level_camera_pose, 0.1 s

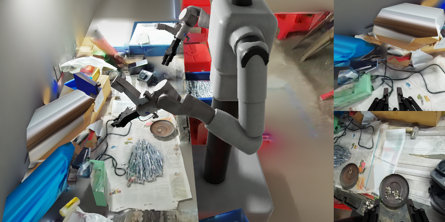R -7 822 1322, -46 72 -53, -33 41 85, 49. L -196 773 817, -76 63 18, 24 2 97, 15. Camera 1003, 0 66 75, 100 0 0
R498706580454572447467541585049 L451693454424563518524502597015

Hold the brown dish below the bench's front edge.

R497713564470572437473557578035 L466698458440579515530505595000
